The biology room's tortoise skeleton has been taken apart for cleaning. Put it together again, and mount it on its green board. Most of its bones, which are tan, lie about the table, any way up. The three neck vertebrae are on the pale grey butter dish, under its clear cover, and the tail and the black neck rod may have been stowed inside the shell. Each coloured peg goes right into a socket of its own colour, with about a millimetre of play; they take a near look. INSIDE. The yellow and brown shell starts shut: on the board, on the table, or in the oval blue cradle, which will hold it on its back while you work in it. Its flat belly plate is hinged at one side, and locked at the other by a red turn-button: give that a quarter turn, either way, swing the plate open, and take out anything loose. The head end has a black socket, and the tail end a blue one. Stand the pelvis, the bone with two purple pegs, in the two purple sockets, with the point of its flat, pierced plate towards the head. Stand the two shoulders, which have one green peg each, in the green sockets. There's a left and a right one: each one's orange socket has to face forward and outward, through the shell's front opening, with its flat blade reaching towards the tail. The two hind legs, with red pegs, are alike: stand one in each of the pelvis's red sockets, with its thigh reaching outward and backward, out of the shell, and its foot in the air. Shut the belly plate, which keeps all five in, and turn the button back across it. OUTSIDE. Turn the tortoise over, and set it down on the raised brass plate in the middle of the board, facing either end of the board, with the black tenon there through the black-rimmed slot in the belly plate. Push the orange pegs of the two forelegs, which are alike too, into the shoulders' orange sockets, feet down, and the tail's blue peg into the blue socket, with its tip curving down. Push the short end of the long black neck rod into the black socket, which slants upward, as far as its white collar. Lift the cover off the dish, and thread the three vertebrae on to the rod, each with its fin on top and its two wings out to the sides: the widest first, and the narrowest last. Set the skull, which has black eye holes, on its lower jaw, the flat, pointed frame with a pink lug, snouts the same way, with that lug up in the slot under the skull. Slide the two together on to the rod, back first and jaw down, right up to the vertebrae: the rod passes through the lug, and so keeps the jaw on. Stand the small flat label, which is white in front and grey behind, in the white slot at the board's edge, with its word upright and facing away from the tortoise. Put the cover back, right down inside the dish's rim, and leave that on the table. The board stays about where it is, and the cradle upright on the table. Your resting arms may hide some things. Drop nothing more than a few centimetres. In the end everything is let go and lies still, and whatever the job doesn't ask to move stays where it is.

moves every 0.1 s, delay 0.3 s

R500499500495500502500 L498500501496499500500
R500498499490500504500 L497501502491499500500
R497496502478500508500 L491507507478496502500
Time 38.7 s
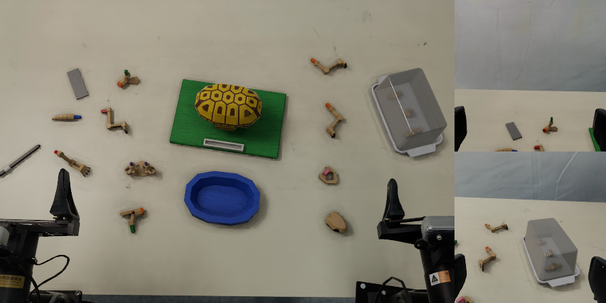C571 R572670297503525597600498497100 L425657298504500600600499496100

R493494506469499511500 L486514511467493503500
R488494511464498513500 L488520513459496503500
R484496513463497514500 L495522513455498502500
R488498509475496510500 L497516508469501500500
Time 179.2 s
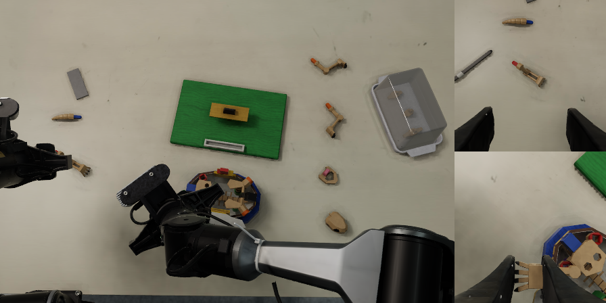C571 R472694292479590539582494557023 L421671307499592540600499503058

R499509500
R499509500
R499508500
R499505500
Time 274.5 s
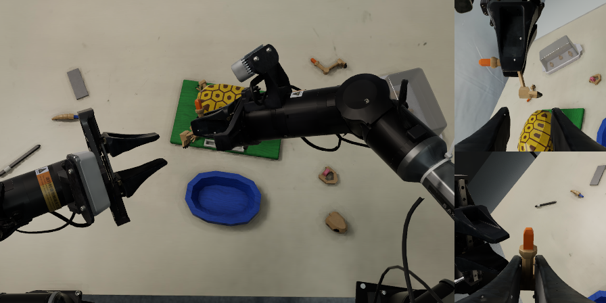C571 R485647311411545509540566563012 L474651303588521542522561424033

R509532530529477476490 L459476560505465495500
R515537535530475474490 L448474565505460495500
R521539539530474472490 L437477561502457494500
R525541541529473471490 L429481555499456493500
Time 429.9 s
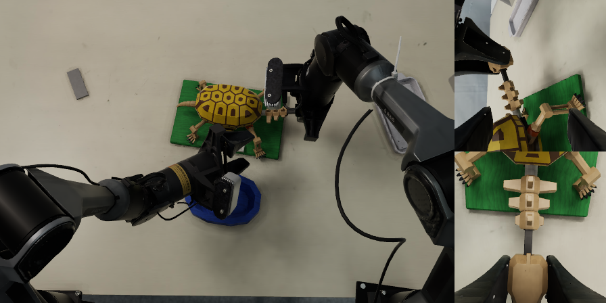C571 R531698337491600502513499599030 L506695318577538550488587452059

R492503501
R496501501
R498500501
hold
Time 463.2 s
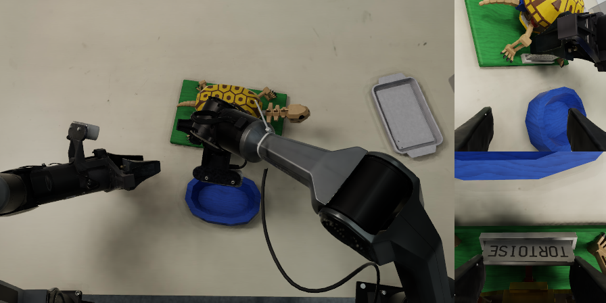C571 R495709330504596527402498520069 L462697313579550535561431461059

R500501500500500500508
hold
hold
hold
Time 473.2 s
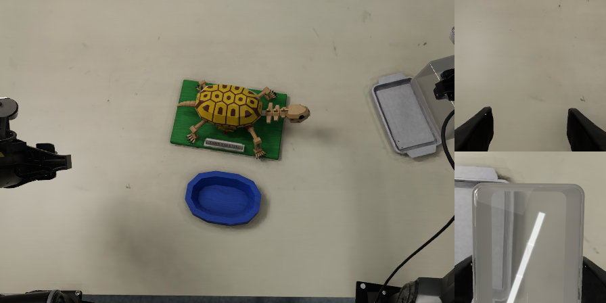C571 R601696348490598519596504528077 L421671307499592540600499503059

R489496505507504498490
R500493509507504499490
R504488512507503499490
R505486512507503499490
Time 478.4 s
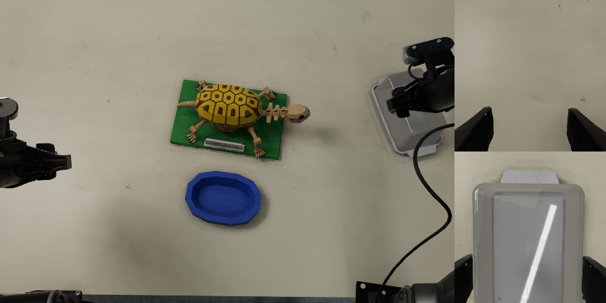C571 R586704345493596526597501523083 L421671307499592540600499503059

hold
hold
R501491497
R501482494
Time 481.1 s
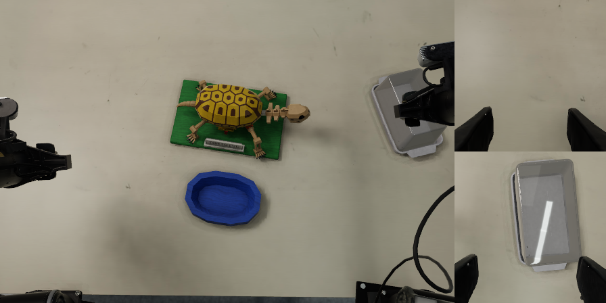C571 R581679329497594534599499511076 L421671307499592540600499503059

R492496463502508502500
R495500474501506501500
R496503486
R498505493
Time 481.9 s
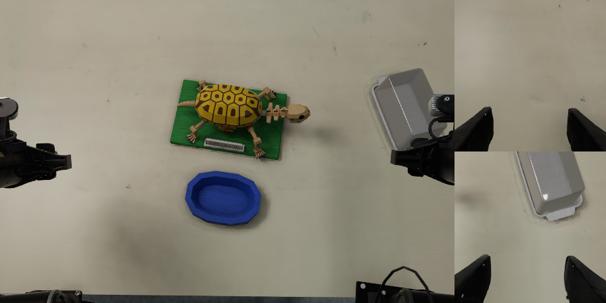C571 R575670307502591541600501493060 L421671307499592540600499503059

R499504498
R499502500
hold
hold
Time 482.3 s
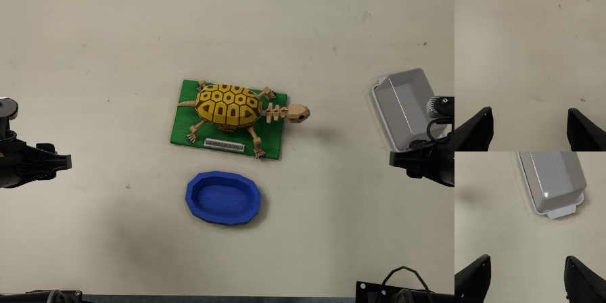C571 R575671307502591540600501493060 L421671307499592540600499503059

hold
hold
hold
hold
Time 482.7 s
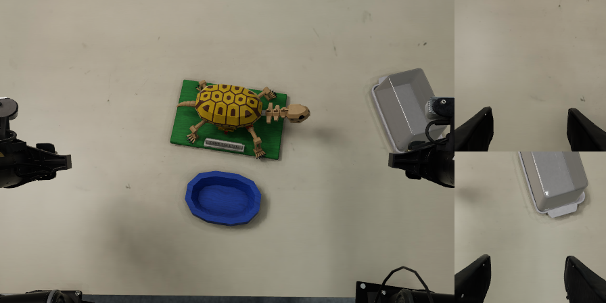C571 R575671306502592540600501493060 L421671307499592540600499503059

hold
hold
hold
hold
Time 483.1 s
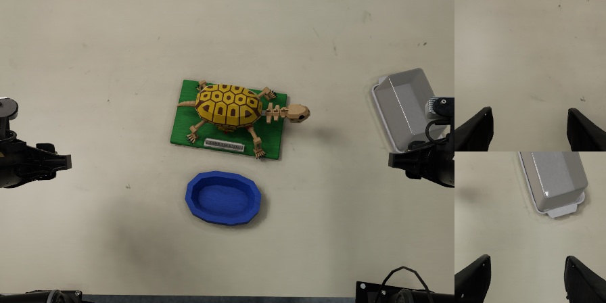C571 R575671307502592540600501493060 L421671307499592540600499503059

hold
hold
hold
hold
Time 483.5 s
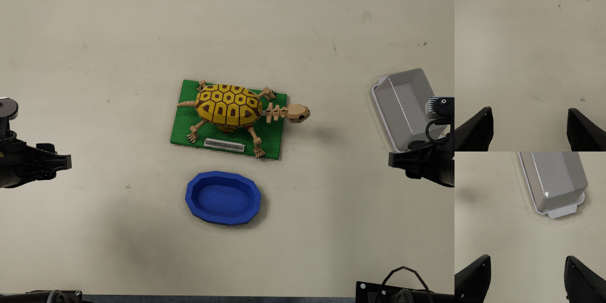C571 R575671307502591540600501493060 L421671307499592540600499503059

done
